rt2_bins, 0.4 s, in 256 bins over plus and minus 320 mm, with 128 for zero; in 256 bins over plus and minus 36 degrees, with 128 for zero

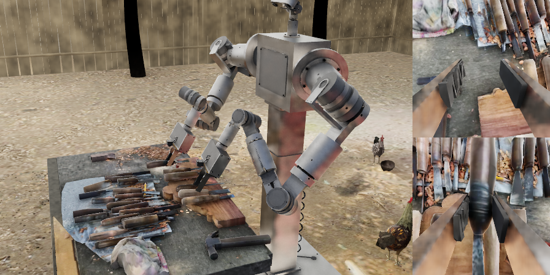R 485 -61 142, 50 -2 -86, -4 -100 1, 25. L 469 291 185, 50 -8 -86, -17 -99 0, 41. Camera 946 1674 908, -32 -88 -34, -94 34 0

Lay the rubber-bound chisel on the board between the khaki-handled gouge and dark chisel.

0 85 140 103 130 127 128 255 128 128 128 128 128 128 149
